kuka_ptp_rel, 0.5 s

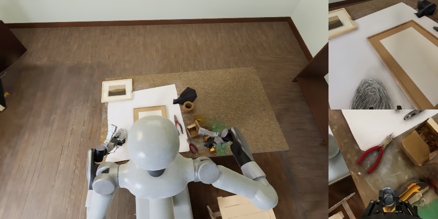R joints -57 61 38 -118 9 25 61, 246 -349 76, 16 36 -92, 91 -41 0, 20. L joints 32 23 -18 -130 0 50 -42, 325 256 97, 62 -32 -72, -46 -89 1, 46. Camera -167 -34 1355, 49 -3 -87, -8 -100 -1

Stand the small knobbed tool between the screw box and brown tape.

R: PTP_REL {A1 4.32, A2 -0.96, A3 8.26, A4 -4.10, A5 11.91, A6 13.61, A7 -1.08}
R: GRIP(0.0)
L: GRIP(46.7)
